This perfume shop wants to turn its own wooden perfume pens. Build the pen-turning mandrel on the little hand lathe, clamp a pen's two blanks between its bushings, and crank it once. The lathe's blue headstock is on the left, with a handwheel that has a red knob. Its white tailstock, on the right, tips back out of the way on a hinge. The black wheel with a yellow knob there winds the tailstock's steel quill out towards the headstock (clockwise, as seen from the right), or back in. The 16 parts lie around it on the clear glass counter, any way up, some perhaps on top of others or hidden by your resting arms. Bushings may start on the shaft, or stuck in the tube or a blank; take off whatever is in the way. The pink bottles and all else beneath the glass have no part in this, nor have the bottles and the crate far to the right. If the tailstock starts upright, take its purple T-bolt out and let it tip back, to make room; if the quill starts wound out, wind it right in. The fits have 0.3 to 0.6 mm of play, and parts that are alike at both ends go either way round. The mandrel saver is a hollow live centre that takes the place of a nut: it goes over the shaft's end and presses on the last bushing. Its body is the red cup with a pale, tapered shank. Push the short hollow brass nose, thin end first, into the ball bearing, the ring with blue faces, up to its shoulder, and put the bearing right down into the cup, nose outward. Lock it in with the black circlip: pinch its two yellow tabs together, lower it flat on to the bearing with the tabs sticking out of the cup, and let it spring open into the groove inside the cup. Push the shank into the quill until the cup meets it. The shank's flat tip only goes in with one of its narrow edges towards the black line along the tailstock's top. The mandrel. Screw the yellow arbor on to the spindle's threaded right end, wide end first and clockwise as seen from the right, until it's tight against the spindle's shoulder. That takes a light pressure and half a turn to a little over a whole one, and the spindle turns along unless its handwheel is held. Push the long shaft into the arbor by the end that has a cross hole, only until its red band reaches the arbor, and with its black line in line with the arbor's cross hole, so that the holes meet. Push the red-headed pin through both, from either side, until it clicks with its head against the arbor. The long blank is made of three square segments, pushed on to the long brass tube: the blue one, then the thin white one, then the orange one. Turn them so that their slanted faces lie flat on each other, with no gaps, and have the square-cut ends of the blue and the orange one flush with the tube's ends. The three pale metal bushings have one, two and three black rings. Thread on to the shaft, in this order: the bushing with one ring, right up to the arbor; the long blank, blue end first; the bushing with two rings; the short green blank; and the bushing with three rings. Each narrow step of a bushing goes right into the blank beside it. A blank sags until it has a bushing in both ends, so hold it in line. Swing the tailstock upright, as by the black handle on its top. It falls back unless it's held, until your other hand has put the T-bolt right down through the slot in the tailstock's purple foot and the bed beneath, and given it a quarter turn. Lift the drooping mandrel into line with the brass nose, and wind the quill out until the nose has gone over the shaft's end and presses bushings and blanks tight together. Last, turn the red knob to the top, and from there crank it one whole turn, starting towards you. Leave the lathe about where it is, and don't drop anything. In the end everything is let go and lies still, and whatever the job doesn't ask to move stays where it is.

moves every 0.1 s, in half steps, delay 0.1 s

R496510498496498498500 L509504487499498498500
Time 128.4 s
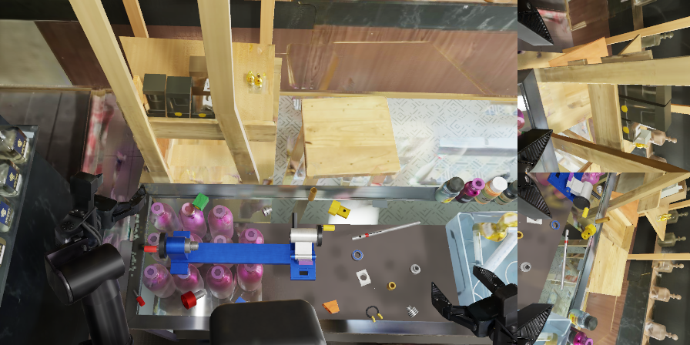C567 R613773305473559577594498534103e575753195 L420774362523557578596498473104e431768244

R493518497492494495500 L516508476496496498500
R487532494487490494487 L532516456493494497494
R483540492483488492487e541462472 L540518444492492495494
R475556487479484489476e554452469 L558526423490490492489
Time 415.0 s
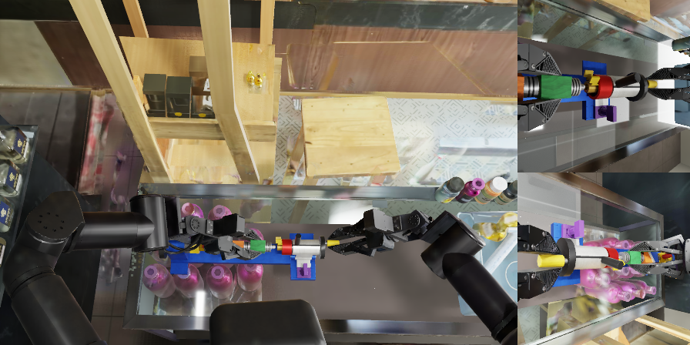C567 R553808330429570500500501600017e622726256 L503814327569572499498501400030e403708300

R502514518
R501516513 L499496503
R500518512 L499496503
R500512507 L499496503
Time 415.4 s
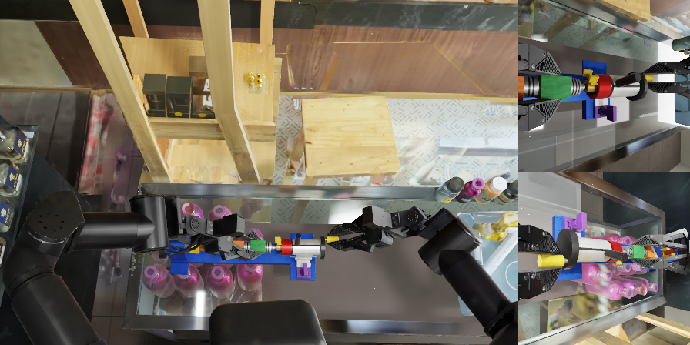C567 R553810333429570500500500600017e621729258 L503814327569572499498501400030e403708300

R500506504 L499496503
L499496503
L499496503
hold
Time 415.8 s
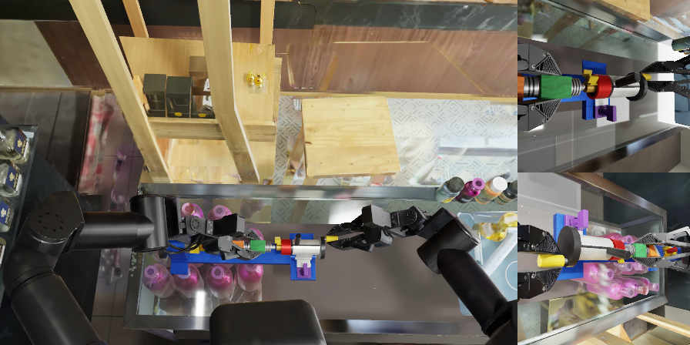C567 R553812333429570500500501600017e620730259 L503814327569572499498501400030e403708300

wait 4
R501510502
R501518502
R501522497
R501522494
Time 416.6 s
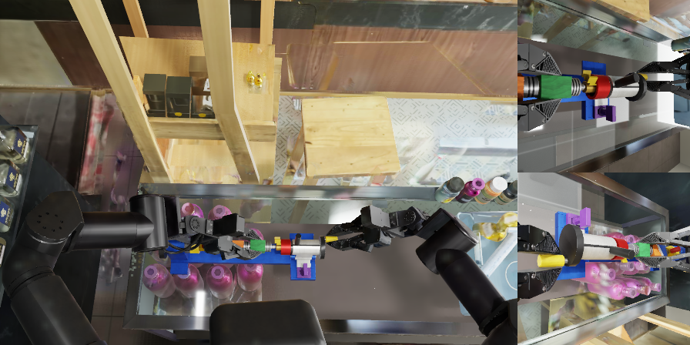C567 R553814334429571500500500600017e619731260 L503813327569572500498501400030e402707300

R501522490
R501520487
R501518483
R501516478
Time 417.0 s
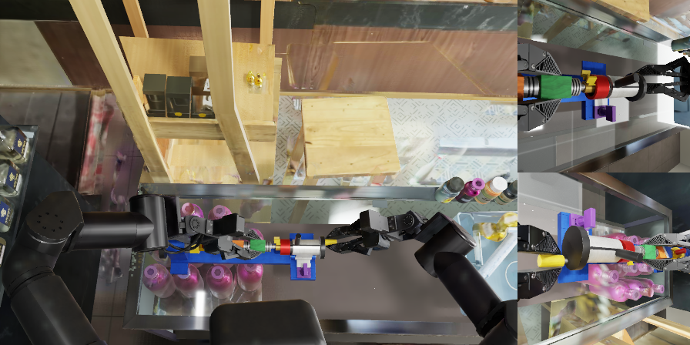C567 R553817332429571500500500600017e618732259 L503813327569572500498501400030e402707300

R499510484
R501506490
R501504494
R500504493
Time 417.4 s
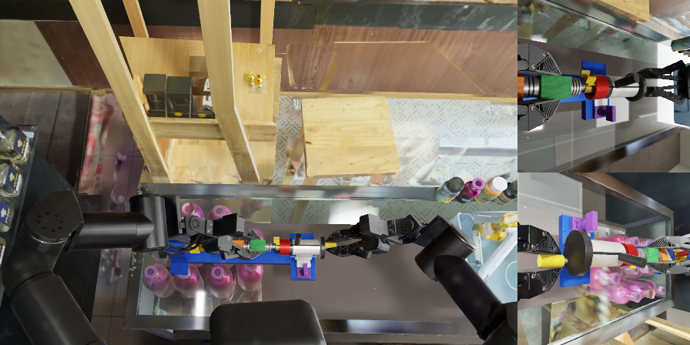C567 R553819331429571501501500600017e618733258 L503813327569572500498501400030e402707300

R501504494
R501504494
R501504494
R501504494
R501504494
R501502494
R500502496
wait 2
